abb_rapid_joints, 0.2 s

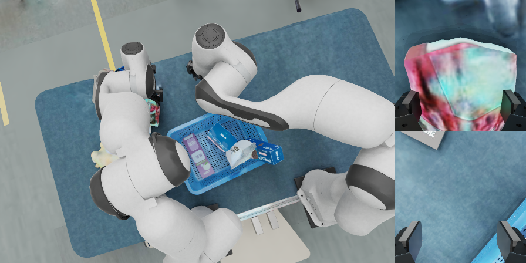R joints 37 13 -3 -113 1 126 34, 493 85 221, -1 0 -100, -71 -70 0, 62. L joints 24 34 -20 -113 22 125 -40, 531 315 28, -30 9 -95, -26 -97 -1, 62. Camera 204 208 1158, 14 -4 -99, -29 -96 0
T_ROB_R: MoveAbsJ [36.6,12.9,-2.5,-113.0,1.0,125.5,34.0], vmax, fine, tool0;
T_ROB_R: g_MoveTo 61.7;
T_ROB_L: MoveAbsJ [24.2,33.9,-20.2,-112.6,21.9,125.4,-40.5], vmax, fine, tool0;
T_ROB_L: g_MoveTo 61.6;

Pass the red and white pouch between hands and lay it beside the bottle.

T_ROB_R: g_MoveTo 61.8;
T_ROB_L: MoveAbsJ [26.1,26.5,-22.5,-114.6,17.5,120.3,-39.6], vmax, fine, tool0;
T_ROB_L: g_MoveTo 21.4;
